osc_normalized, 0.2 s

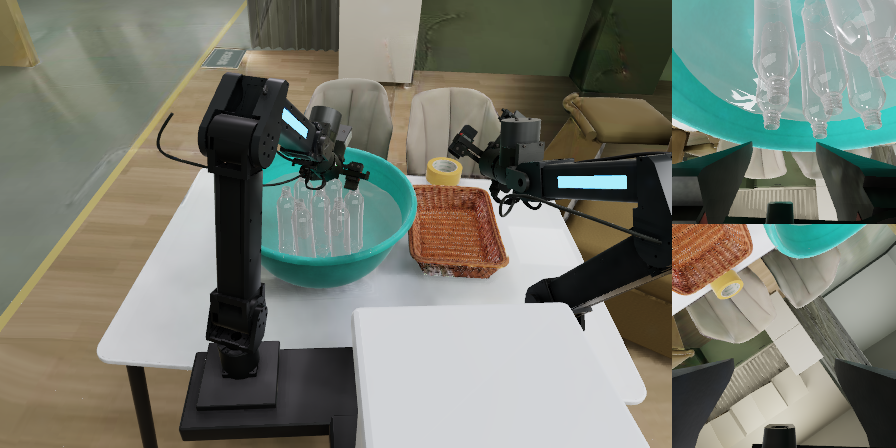R 359 -199 367, 93 10 -34, 13 82 57, 86. L 437 71 263, 62 -30 -72, 44 90 0, 59. Camera -466 128 847, 78 -5 -62, -5 -100 1

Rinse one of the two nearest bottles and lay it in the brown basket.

[0.043, 0.109, 0.052, 0.035, 0.016, 0.009, -1.00, 0.018, -0.016, -0.184, 0.005, 0.012, -0.001, -0.20]
